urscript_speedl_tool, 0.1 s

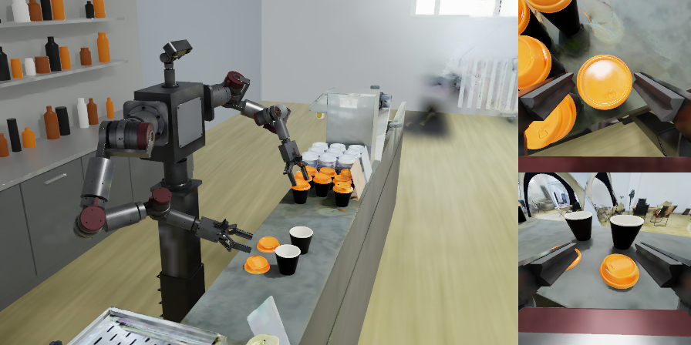R -24 810 1484, 94 34 -4, -4 0 -100, 81. L 194 794 2022, 35 89 -29, -65 0 -76, 82. Camera 884, 0 34 94, 100 0 0

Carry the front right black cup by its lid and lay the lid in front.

speedl(in_tool([0.000, 0.000, 0.000, 0.00, 0.00, 0.00]), a=5) # right
rq_move(1) # right
speedl(in_tool([-0.003, -0.004, -0.001, 0.00, 0.00, 0.00]), a=5) # left
rq_move(0) # left
